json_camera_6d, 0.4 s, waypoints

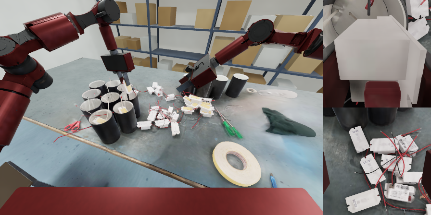R 89 -102 494, -67 41 62, 27 -64 72, 61. L -197 -134 598, 15 79 59, 87 18 -46, 27. Base. Head 0 42. Camera 548, 1 -74 -67
{"right": {"position": [0.089, -0.102, 0.494], "rotation": [-0.688, -0.650, -0.324, 0.270, -0.643, 0.717], "gripper": 0.061}, "left": {"position": [-0.197, -0.134, 0.598], "rotation": [0.474, -0.583, 0.660, 0.868, 0.183, -0.461], "gripper": 0.027}, "base": [0.000, 0.000, 0.000], "head": [0.000, 0.733]}

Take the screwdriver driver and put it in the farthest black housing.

{"right": {"position": [0.088, -0.102, 0.495], "rotation": [-0.688, -0.650, -0.324, 0.270, -0.643, 0.717], "gripper": 0.062}, "left": {"position": [-0.198, -0.098, 0.630], "rotation": [0.474, -0.583, 0.660, 0.868, 0.183, -0.461], "gripper": 0.000}, "base": [0.000, 0.000, 0.000], "head": [0.000, 0.731]}
